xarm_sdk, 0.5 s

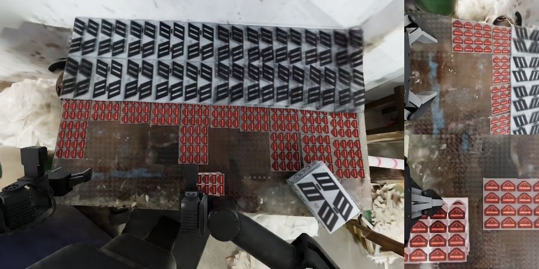R 167 -53 24, 11 8 -99, 39 -92 -3, 0. L 91 344 108, 35 13 -93, 35 -94 0, 94. Camera 275 -50 751, 15 7 -99, 39 -92 0
right.set_servo_cartesian([167.3, -52.8, 23.6, -178.2, -7.7, 22.8])
right.set_gripper_position(0)
left.set_servo_cartesian([90.7, 344.5, 108.2, -179.9, -21.8, 20.2])
left.set_gripper_position(748)

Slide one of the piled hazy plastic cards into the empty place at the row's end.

right.set_servo_cartesian([185.3, -101.2, 24.3, -178.3, -7.8, 22.8])
left.set_servo_cartesian([90.6, 344.6, 108.2, -179.8, -21.8, 20.2])
left.set_gripper_position(746)
